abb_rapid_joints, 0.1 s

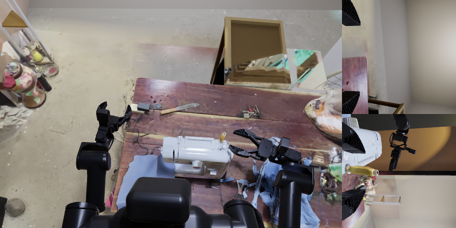R joints 17 -36 -27 -103 -39 5 81, 369 -299 313, 38 92 -5, 92 -38 0, 63. L joints -3 9 1 -119 7 42 -7, 587 223 249, 95 -16 -28, -17 -99 -1, 105. Camera -17 -25 1315, 45 -1 -89, -1 -100 0
T_ROB_R: MoveAbsJ [16.6,-36.0,-27.1,-102.5,-38.5,5.5,81.3], vmax, fine, tool0;
T_ROB_R: g_MoveTo 62.5;
T_ROB_L: MoveAbsJ [-2.5,8.9,1.0,-119.2,7.0,42.3,-7.2], vmax, fine, tool0;
T_ROB_L: g_MoveTo 105.2;

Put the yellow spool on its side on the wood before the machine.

T_ROB_R: MoveAbsJ [16.2,-35.7,-26.0,-103.2,-38.1,5.8,80.3], vmax, fine, tool0;
T_ROB_R: g_MoveTo 49.7;
